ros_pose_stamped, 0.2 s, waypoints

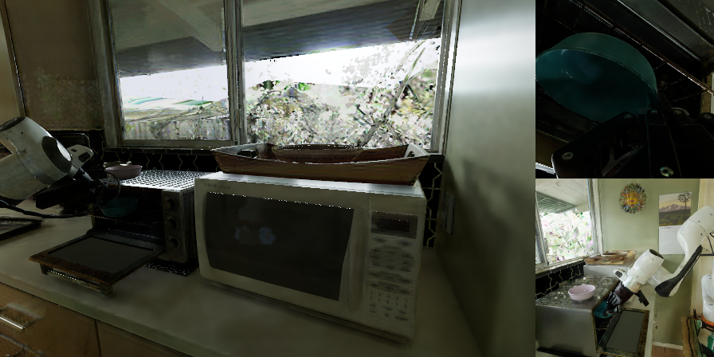R 489 317 186, 61 20 -76, -58 77 -26, 4. Camera 33 -579 428, 85 48 -19, 49 -87 -2
pose: {position: {x: 0.4895, y: 0.3168, z: 0.1855}, orientation: {x: -0.337, y: 0.876, z: -0.017, w: 0.344}}
gripper: {position: 0.0037}

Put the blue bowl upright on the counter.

pose: {position: {x: 0.4692, y: 0.3137, z: 0.1946}, orientation: {x: -0.339, y: 0.875, z: -0.017, w: 0.344}}
gripper: {position: 0.0000}
